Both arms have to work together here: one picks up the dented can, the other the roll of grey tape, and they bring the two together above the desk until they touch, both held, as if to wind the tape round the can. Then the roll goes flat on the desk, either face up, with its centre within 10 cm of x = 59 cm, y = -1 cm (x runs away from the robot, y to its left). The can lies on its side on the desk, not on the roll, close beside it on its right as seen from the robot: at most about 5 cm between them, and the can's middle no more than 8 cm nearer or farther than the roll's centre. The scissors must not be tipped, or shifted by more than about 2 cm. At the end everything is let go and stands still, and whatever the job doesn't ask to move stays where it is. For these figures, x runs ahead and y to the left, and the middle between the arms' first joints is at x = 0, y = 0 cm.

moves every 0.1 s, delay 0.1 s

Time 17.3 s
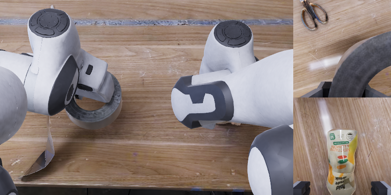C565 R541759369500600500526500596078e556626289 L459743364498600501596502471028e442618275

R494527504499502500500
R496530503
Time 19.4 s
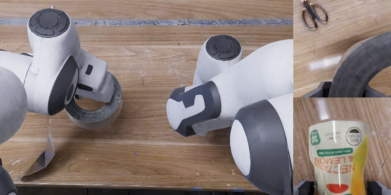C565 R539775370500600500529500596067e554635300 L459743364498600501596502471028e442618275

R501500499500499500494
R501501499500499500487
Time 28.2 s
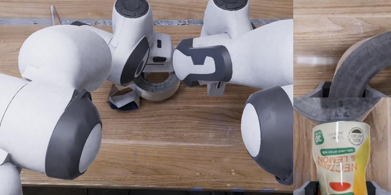C565 R543768392500600497504503600054e558640306 L495772391500600498600500499028e460646308

R517513501503498500500 L495513503
R515512501503498500500 L494511503
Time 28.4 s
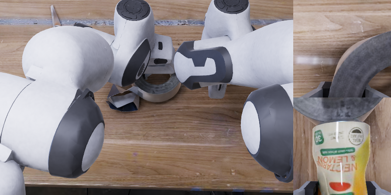C565 R544770392500600497504503600054e559641307 L495774391500600498600500499028e461648310

R515511501503498500500 L493510503
R514511502503498500500 L492510503
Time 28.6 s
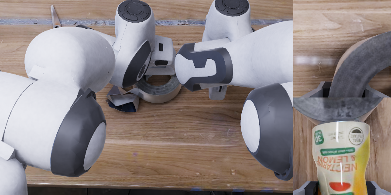C565 R544772391500600497504503600054e559642308 L496776391500600498600500499028e461648310

R514510502503498500500 L492510503
R514507502503498499500 L492508502
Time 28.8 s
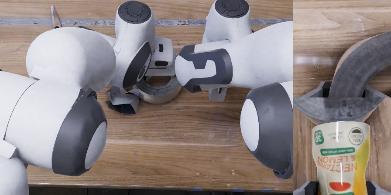C565 R544773391500600498504502600054e559642308 L496777391500600498600500499028e461649311

R513505503503498499500 L492506502
R513503503502498499500 L491504501
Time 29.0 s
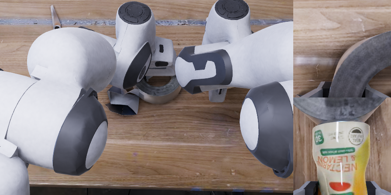C565 R544774391500600498504502600054e559643309 L496778391500600498600500499028e461650311

R513501503503498500500 L491503501
R513501503503498500500 L491502501
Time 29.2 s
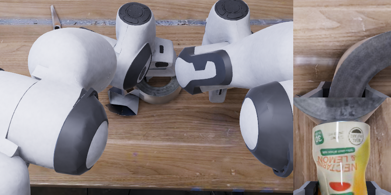C565 R544774391500600498503503600054e559643309 L496778391500600498600500499028e462650311

R513501503503498500500 L491502501
R513501503503498500500 L491502501
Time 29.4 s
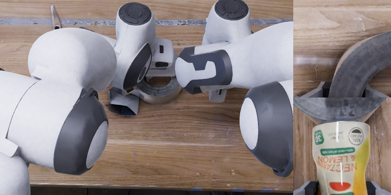C565 R544774391500600498503502600054e559643309 L496778391500600498600500499028e462650311

R513501503503498500500 L491502501
R513501503503498500500 L491501501
R512501501 L491501500
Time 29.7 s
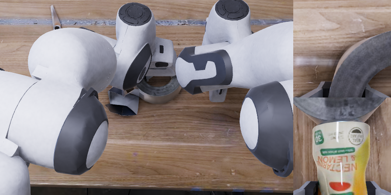C565 R545774392500600499503501600054e559643309 L496778392500600499600500499028e462650311

R510501499 L492501498
R506500498 L493501497
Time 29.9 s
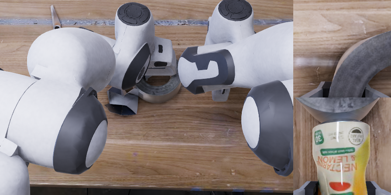C565 R547774393499600500502500600054e560644309 L495778392500600500600500499028e461650311

R503500497 L494501497
R502500496 L494501497
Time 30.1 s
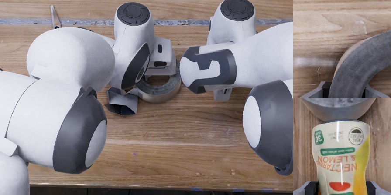C565 R547774393499600500502500600054e560644309 L495778392500600500600500499028e461650311

R502500496 L494501497
R502500496 L494501497
R502500496 L494501497
R502500496 L495501497
R502500496 L495501496
